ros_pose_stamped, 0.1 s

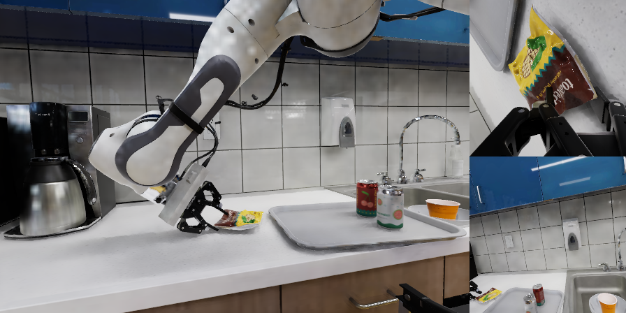R 527 342 29, 27 -74 -62, -21 58 -79, 45. Camera -71 427 234, 97 -22 -6, -22 -97 -3
pose: {position: {x: 0.5271, y: 0.3415, z: 0.0291}, orientation: {x: -0.157, y: 0.886, z: -0.430, w: 0.078}}
gripper: {position: 0.0450}

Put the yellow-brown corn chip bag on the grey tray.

pose: {position: {x: 0.5264, y: 0.3322, z: 0.0245}, orientation: {x: -0.170, y: 0.890, z: -0.416, w: 0.078}}
gripper: {position: 0.0452}
